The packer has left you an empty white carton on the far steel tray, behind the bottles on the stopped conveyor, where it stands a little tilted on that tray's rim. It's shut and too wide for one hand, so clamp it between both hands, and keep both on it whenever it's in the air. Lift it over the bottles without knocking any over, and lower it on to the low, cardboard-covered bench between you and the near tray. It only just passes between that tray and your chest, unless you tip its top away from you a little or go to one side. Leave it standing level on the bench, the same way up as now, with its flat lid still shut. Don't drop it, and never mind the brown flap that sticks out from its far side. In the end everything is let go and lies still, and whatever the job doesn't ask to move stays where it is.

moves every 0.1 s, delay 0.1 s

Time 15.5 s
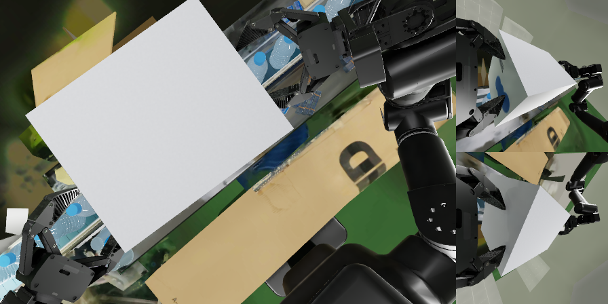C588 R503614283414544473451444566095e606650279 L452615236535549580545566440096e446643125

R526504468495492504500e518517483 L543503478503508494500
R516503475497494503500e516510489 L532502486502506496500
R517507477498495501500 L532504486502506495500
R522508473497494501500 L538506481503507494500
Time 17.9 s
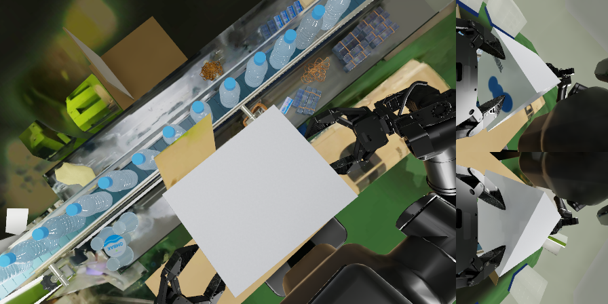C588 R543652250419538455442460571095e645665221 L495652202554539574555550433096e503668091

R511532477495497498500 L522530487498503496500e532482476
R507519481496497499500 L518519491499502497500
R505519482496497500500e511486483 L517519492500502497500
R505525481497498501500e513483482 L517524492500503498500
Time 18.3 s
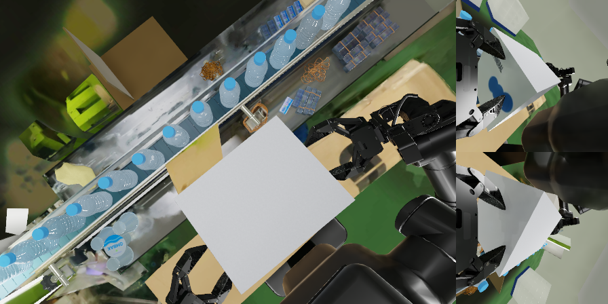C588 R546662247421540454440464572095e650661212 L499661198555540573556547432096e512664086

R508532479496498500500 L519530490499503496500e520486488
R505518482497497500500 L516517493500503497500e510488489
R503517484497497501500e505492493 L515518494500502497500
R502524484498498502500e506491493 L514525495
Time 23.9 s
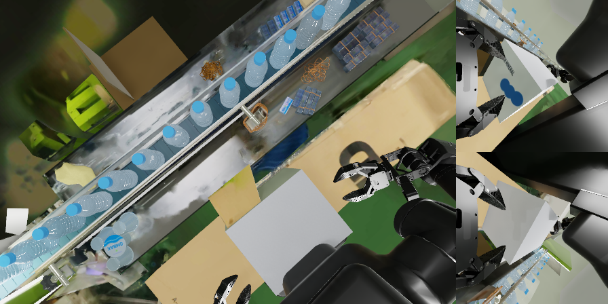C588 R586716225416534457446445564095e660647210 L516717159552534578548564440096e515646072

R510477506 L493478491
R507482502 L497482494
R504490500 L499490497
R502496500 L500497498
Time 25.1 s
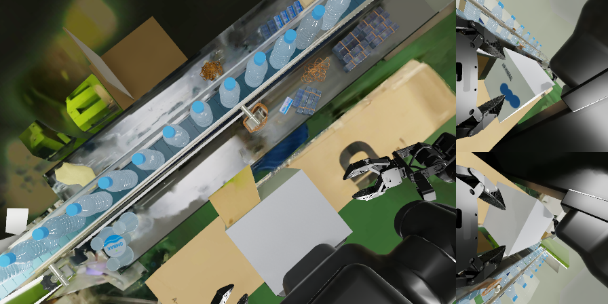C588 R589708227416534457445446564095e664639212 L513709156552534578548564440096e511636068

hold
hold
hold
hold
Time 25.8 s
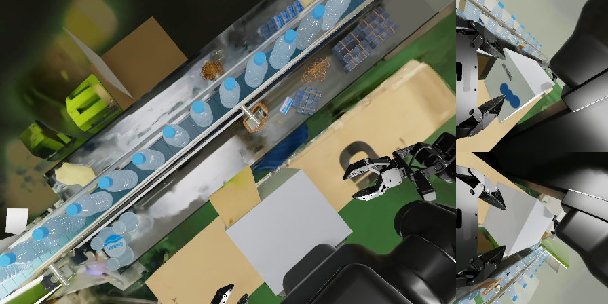C588 R589708227416534457445446564095e664639212 L513709156552534578548564440096e511636068

done
